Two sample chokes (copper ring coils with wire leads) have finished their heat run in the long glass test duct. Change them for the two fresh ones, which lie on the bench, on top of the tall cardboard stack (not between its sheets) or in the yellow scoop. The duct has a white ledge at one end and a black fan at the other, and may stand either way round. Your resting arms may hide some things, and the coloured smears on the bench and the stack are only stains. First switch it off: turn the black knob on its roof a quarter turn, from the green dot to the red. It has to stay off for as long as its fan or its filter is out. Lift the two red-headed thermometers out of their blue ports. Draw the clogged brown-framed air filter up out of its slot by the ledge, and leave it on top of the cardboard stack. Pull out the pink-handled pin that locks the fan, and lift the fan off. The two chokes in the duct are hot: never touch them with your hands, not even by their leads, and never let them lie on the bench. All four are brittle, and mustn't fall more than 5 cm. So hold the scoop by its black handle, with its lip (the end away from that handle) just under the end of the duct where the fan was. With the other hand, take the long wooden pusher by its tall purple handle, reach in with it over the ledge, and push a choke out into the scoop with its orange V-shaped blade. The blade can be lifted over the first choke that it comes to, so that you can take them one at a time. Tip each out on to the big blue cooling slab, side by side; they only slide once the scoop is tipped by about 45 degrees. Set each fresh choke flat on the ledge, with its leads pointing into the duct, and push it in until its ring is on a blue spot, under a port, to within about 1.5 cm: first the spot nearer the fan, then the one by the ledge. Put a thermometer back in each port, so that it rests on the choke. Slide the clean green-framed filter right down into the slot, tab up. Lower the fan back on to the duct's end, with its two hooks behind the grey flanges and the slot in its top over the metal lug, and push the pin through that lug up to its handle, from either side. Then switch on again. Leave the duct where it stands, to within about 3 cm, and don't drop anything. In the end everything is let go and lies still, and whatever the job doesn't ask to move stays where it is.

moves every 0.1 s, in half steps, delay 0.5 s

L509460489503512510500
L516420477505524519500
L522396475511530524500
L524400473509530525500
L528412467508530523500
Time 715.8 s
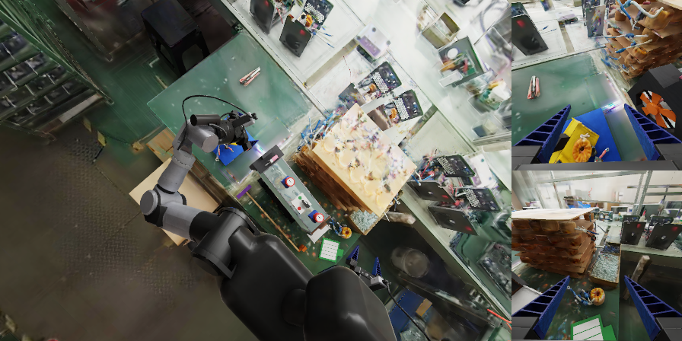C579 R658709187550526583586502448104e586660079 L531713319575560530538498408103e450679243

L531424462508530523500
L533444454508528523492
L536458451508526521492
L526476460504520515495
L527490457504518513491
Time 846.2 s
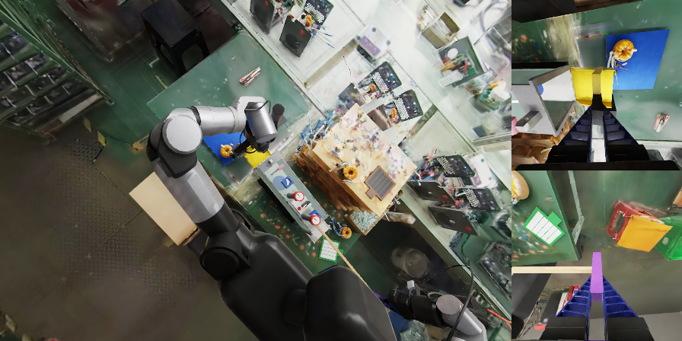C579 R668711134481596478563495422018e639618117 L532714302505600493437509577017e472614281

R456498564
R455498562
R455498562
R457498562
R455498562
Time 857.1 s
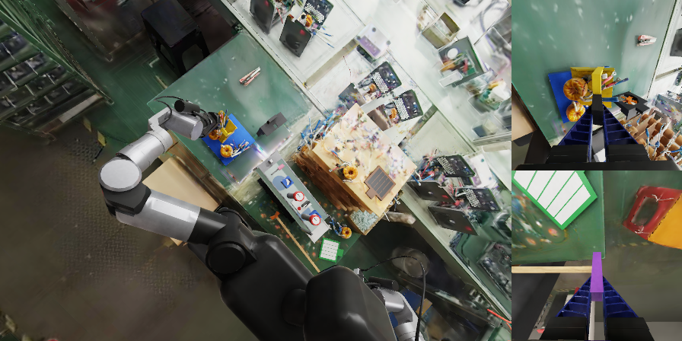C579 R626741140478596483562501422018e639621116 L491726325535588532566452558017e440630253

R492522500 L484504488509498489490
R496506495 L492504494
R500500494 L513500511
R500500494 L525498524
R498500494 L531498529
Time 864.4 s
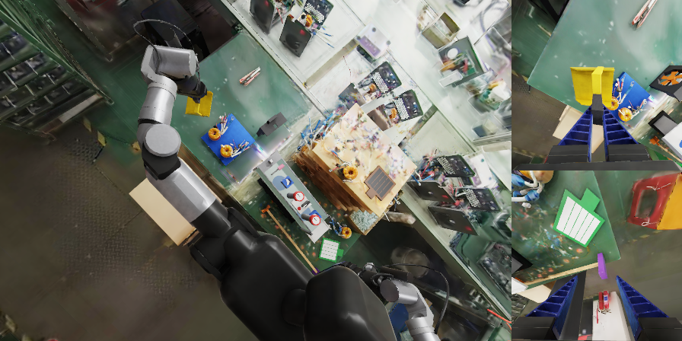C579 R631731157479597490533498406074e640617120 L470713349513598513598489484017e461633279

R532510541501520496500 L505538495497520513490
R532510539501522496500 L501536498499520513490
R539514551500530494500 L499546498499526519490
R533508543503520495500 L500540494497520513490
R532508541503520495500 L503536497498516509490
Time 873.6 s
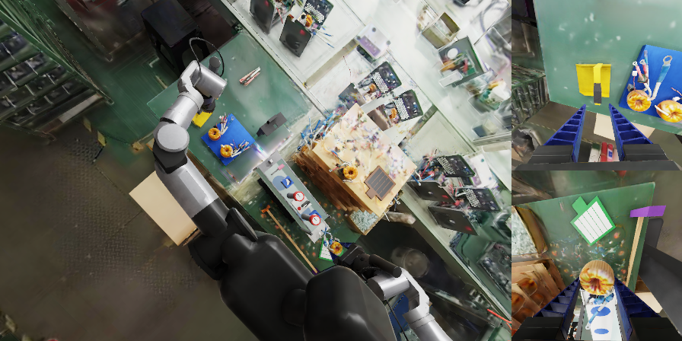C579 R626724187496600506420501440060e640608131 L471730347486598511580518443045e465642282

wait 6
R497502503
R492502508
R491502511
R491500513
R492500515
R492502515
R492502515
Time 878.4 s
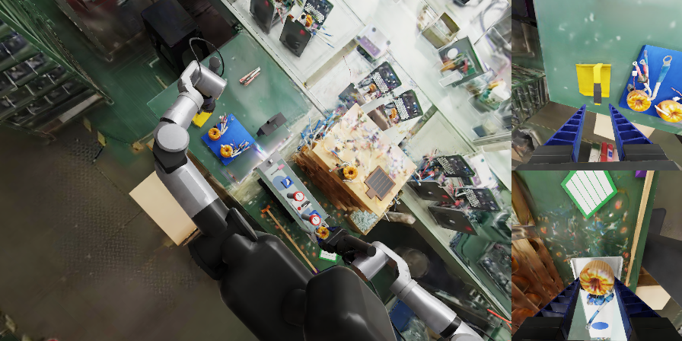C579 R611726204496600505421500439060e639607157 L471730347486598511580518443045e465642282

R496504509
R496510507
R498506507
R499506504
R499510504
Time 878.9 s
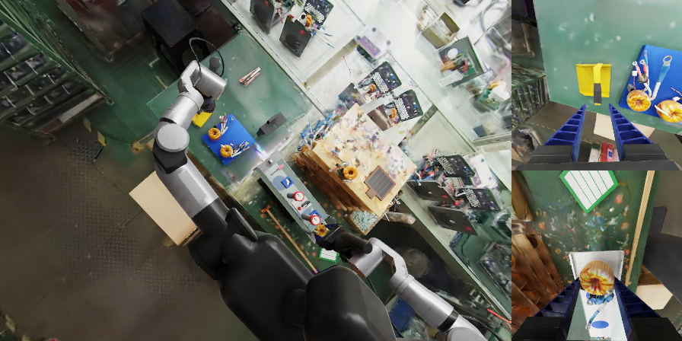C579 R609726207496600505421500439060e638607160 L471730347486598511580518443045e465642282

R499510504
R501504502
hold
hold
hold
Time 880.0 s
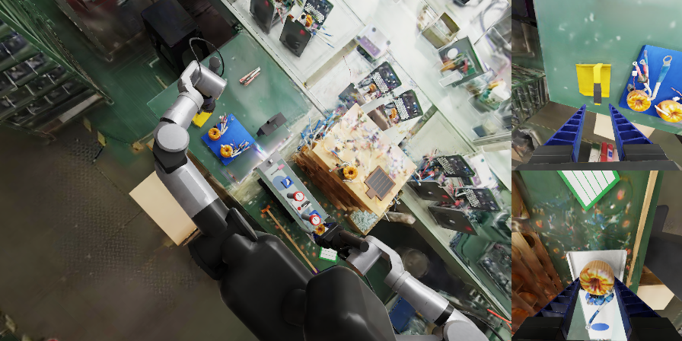C579 R608729208496600506421500439062e638609163 L471730347486598511580518443045e465642282

hold
R501460498
R503420495
R511426478501488498500
R514454454499474496500
R513490436497468497500
R514512432497466497500
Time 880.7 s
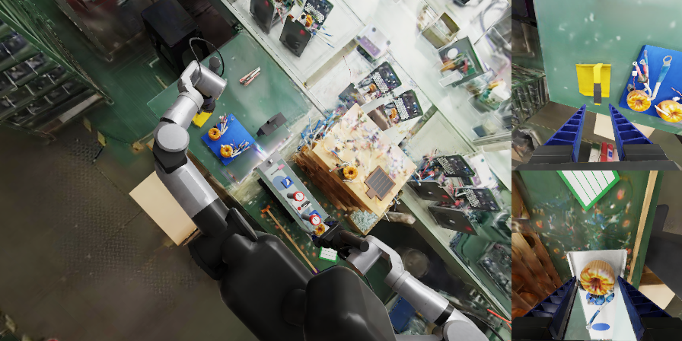C579 R609727208496600505420500440080e638608161 L471730347486598511580518443045e465642282

R508514454496482499500
R509514456496482499500
R513520442498470499500
R512524430496466499500
R510520433496466501500
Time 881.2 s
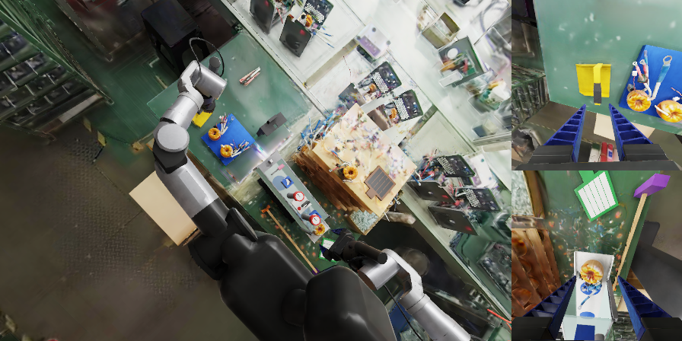C579 R612716199498600504434502425080e638603147 L471730347486598511580518443045e465642282

R510518439497466503500
R509518443497466503500
R508518448497466503493
R507516450497466505493
R506514455498466507491
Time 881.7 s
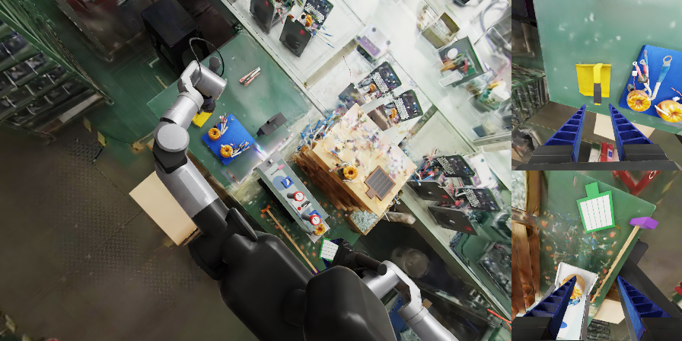C579 R615720185498600502457501410080e639606137 L471730347486598511580518443045e465642282

R507514459498468507494
R510514460498468507492
R507512459498468509494
R507512459498468509492
R508514460496468507494e498504492
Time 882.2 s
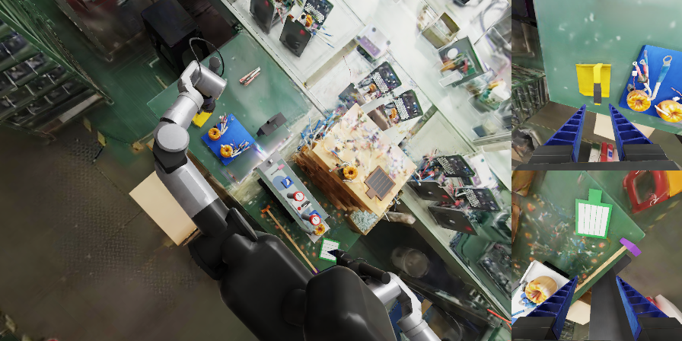C579 R617724173495600499490499401073e639609127 L471730347486598511580518443045e465642282

R508514460496466507492e499502496
R510512460498466507495
R505508474497482505500
R502508477497486505494
R503508474499478504494
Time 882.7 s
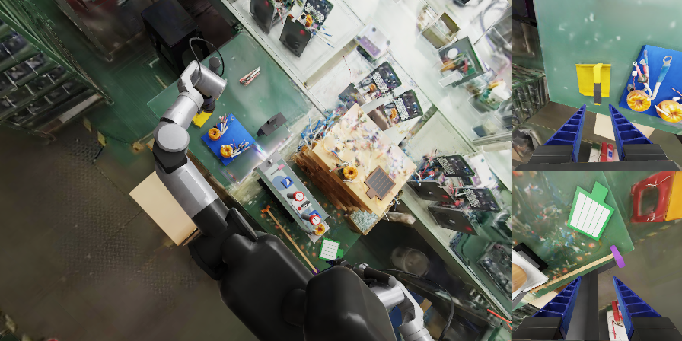C579 R619727163489599496523498403061e638612121 L471730347486598511580518443045e465642282

R505508472497480505500
R503504482499490502500
R503504487499492502495
R500504485499490502495
R501506483497490503500
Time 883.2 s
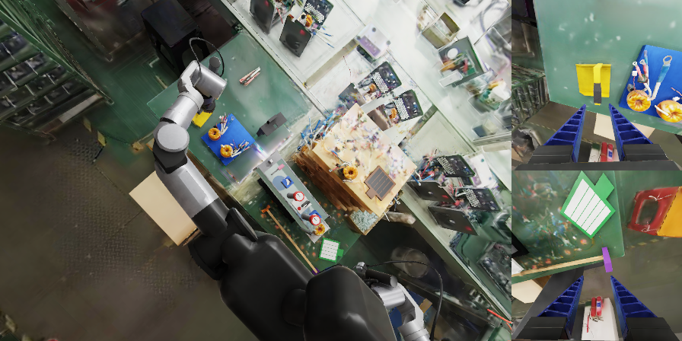C579 R621730156486599491547499412051e638613120 L471730347486598511580518443045e465642282

R501506483499488502500
R501504483499488502500
R500504484499490502500
R499502490
R500502494
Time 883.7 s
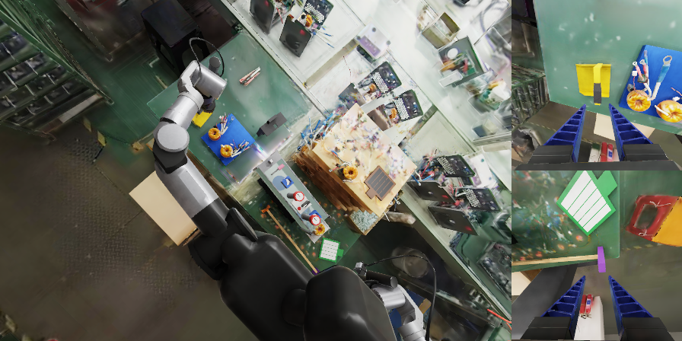C579 R622731153485598489557500418046e638613119 L471730347486598511580518443045e465642282

R501500496
R499500496
R499500496
R499502496
R499502496
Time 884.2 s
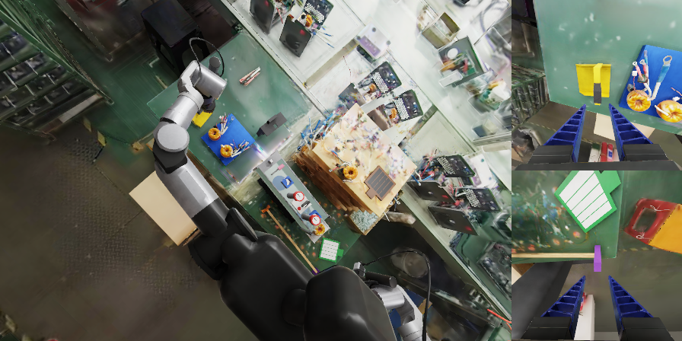C579 R622731150484598487564500423045e638614119 L471730347486598511580518443045e465642282

R499500496
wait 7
R495520497
R492540494
R491548490
R491548490
R492544492498502501500
R493538491
R496530495
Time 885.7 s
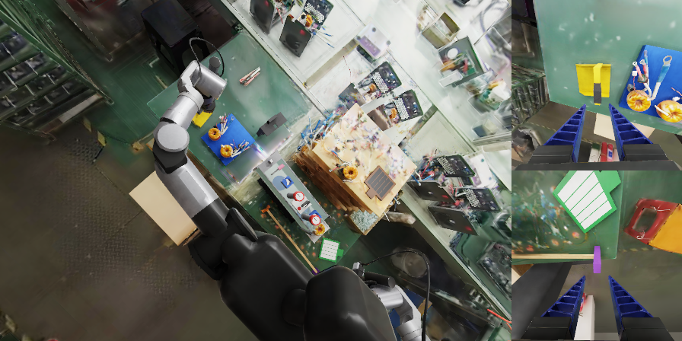C579 R622734150484598488563500423045e639614120 L471730347486598511580518443045e465642282

R497518497
R498514499
R498516499
R498516499
R498514499
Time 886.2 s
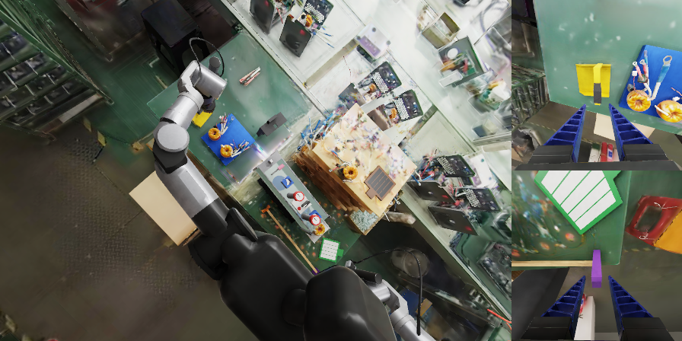C579 R620745148484598487563500422045e643619128 L471730347486598511580518443045e465642282

R498514501500502500500
R498514501
R499512502
R499508502502500499460
R499504504502500499460
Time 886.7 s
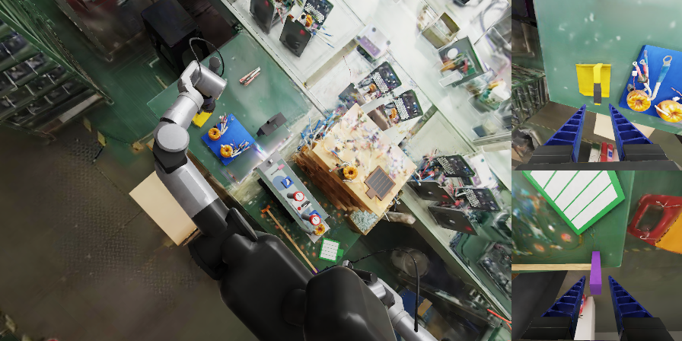C579 R619749147484598487563500422045e644621131 L471730347486598511580518443045e465642282

R499500502500502500470
R499500502500502500484
R501500502500502500484
R501500502500500500484
hold
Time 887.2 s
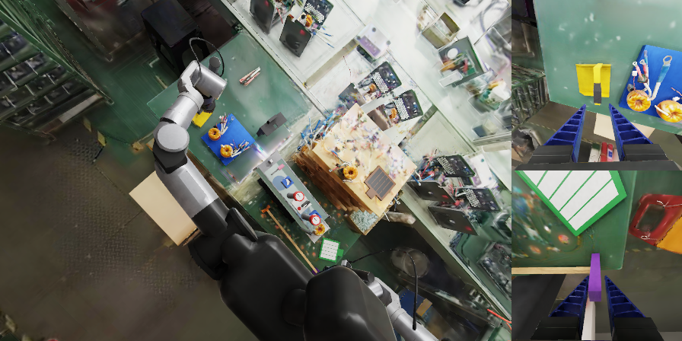C579 R619751147484598487563500422025e645623133 L471730347486598511580518443045e465642282

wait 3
R519474480
R538448456
R541452447
R538466452
R542470451
R529480469
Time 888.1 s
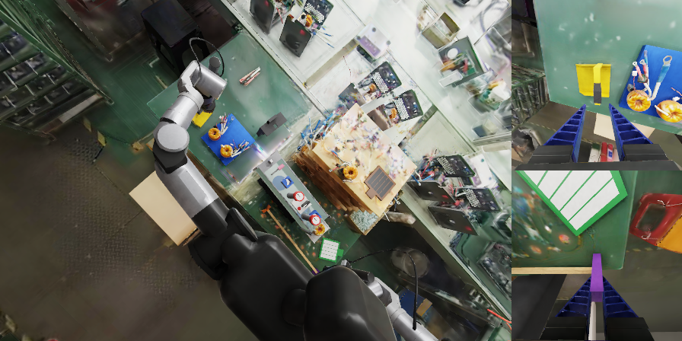C579 R620750146484598487563500422018e644622130 L471730347486598511580518443045e465642282

R529484469
R538478456
R546474450
R531482471
R532484472
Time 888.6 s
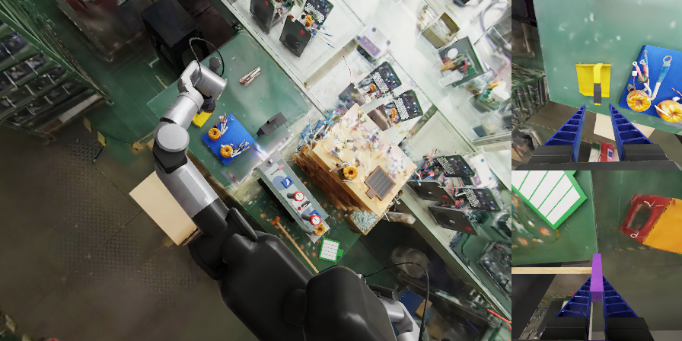C579 R630740134484598487563500422018e635617110 L471730347486598511580518443045e465642282

R539478460
R547474452
R533482470
R533482468
R540478458
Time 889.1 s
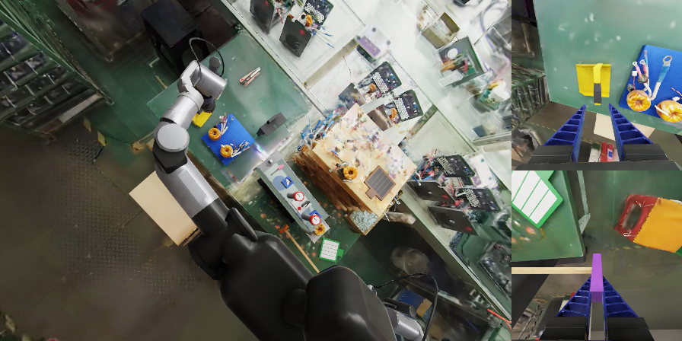C579 R638735123484598487563500422018e627619099 L471730347486598511580518443045e465642282

R548474449
R533482468
R533482468
R539478460500498500490
R549474451
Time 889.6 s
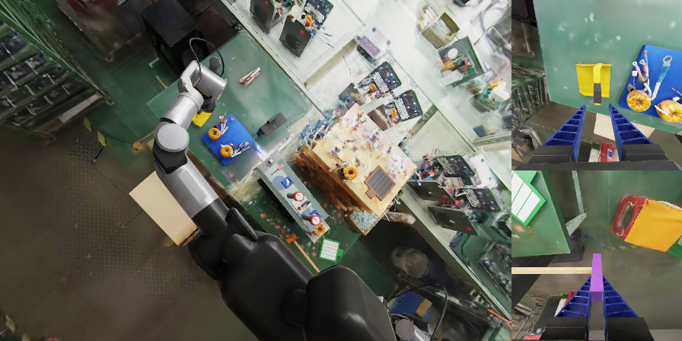C579 R647729113484598487563500422018e622621093 L471730347486598511580518443045e465642282

R533482468
R540478480
R554470487
R566466484
R539480485
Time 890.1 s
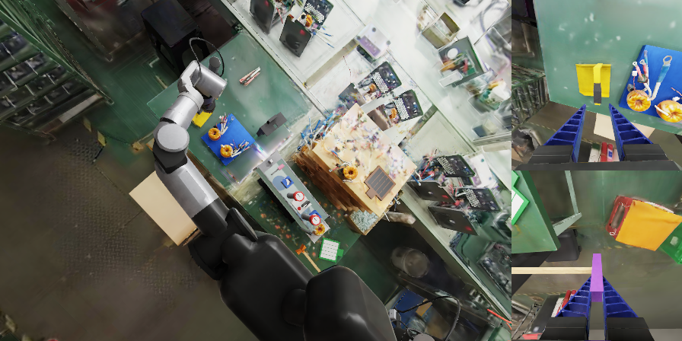C579 R657724102484598486564500423018e621621092 L471730347486598511580518443045e465642282

R534484509497502497490
R541482536497500497490
R552480546
R534486526496500499490
R526490518
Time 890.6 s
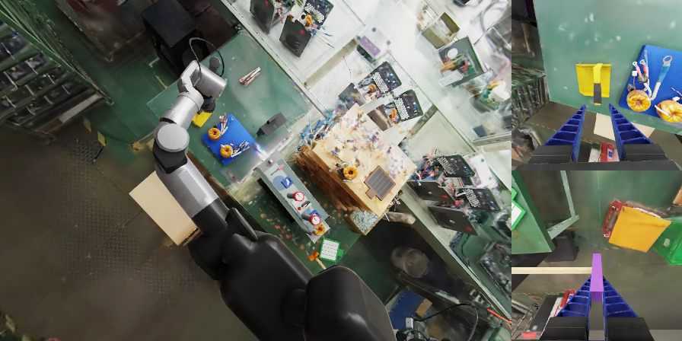C579 R669717097484598487564500423018e627619098 L471730347486598511580518443045e465642282

R521492523498502499490
R521492523
R519494522
R516494519498500499490
R511496511
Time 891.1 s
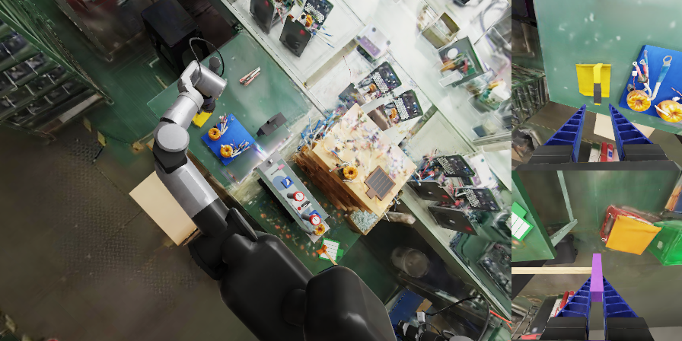C579 R679713105486598485563497423018e634616109 L471730347486598511580518443045e465642282

R510496512
R509496510
R509496510
R507498510
R507498510
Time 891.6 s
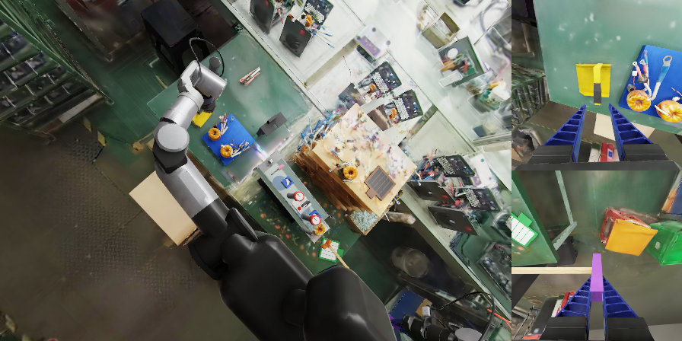C579 R683711110487598483563496422018e638615116 L471730347486598511580518443045e465642282

R504498505
hold
hold
hold
R487502520
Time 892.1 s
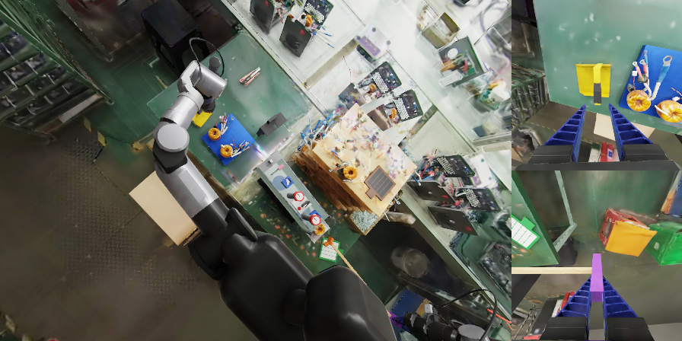C579 R685710113487598483563495422018e639615119 L471730347486598511580518443045e465642282

R471502539
R463504548500498500490
R463504546
R462502548
R460502549
R460502549
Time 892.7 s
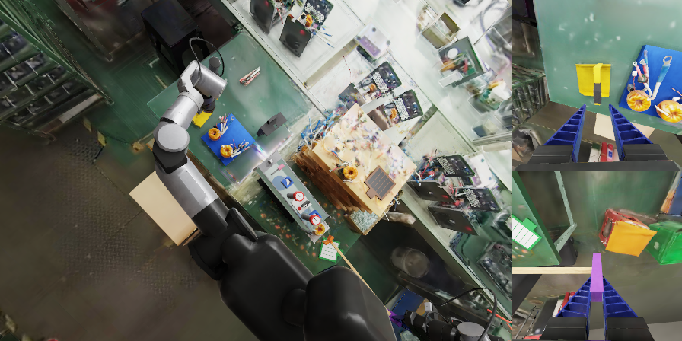C579 R684710115487598483563495422018e639615119 L471730347486598511580518443045e465642282

R460500549
R460500549
R462500548
R462500550
R463500552
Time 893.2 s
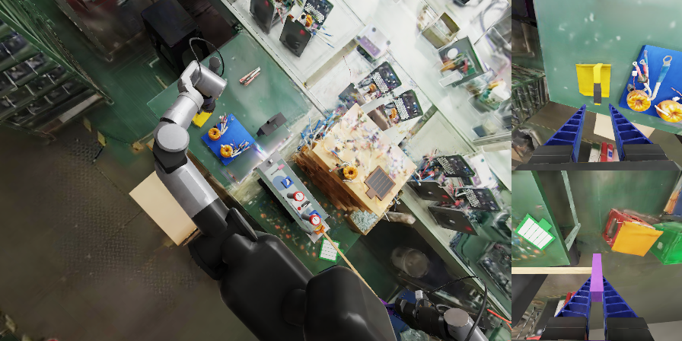C579 R674711127487598482563494422018e636612116 L471730347486598511580518443045e465642282

R463500552
R462500550
R462500550
R460500551
R460500551
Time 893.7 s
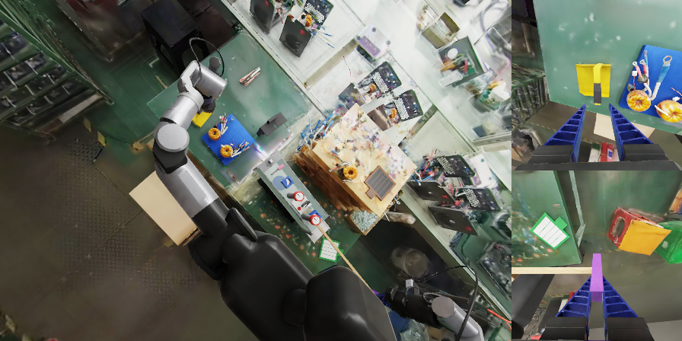C579 R665711138487597482562494422018e636610117 L471730347486598511580518443045e465642282

R462500550
R462500550
R462500550
R460500551
R460500551
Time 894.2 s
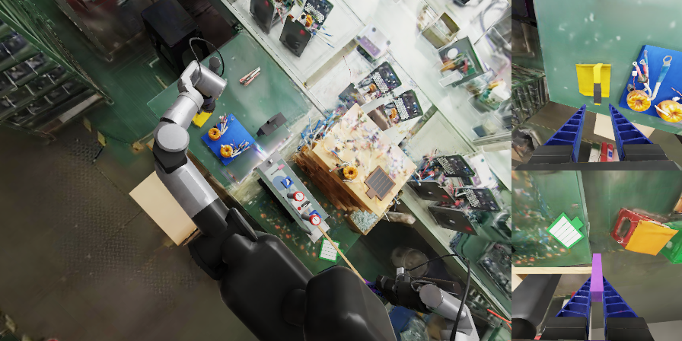C579 R655711150487597482563494422018e637608121 L471730347486598511580518443045e465642282

R463500546
R469500538
R475502530
R484502517
R487502514
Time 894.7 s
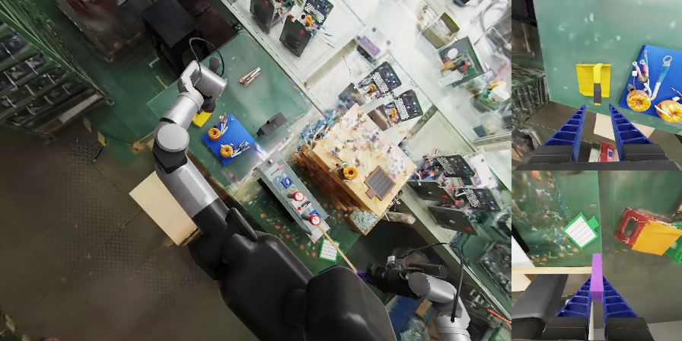C579 R646711162487598482563494422018e638605129 L471730347486598511580518443045e465642282

R486500516
R484500519
R488500516
R487502514
R489502513
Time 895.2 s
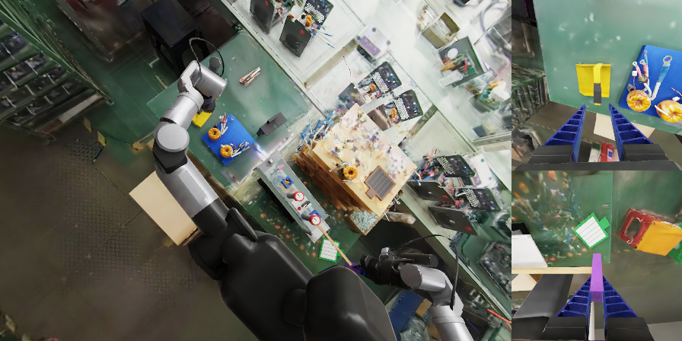C579 R640711169487598482563494423018e638603135 L471730347486598511580518443045e465642282

R489500513
R491500511
R494500508
R495502505
R497502503
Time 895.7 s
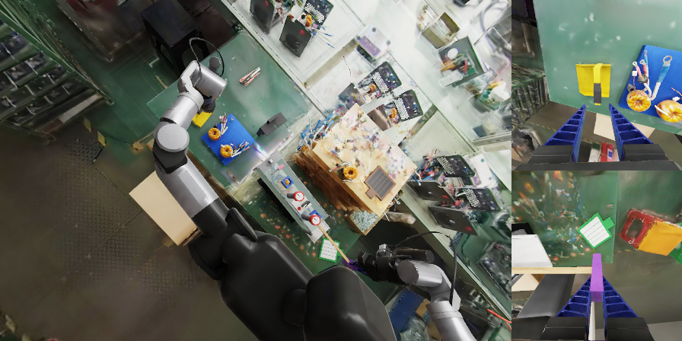C579 R638711172487598482563494423018e638603138 L471730347486598511580518443045e465642282

R497500503
R497500503
R497500503
R497500503
R497500503
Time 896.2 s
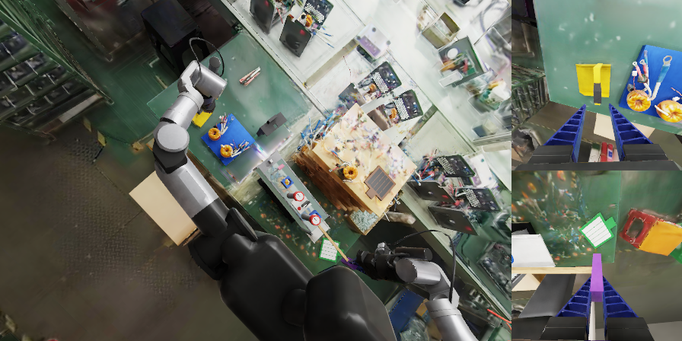C579 R636711174487598482563494423018e638603139 L471730347486598511580518443045e465642282

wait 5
R518500476
R537500454
R549500437
R530500460
R530500460
R539500448
R548502435
R530500460
R529500461
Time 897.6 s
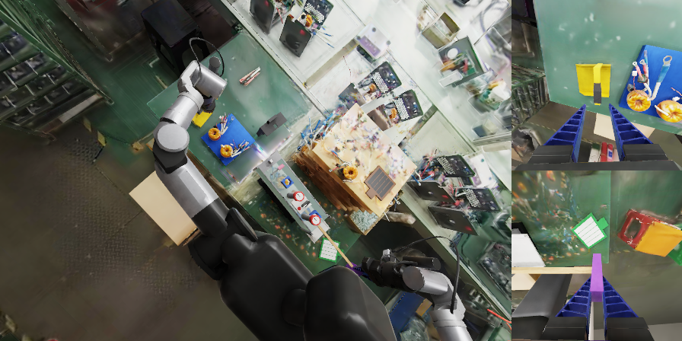C579 R642711167487598483563495423018e638604132 L471730347486598511580518443045e465642282

R539500446
R548502433
R527502457
R527502457
R539500446501500502490
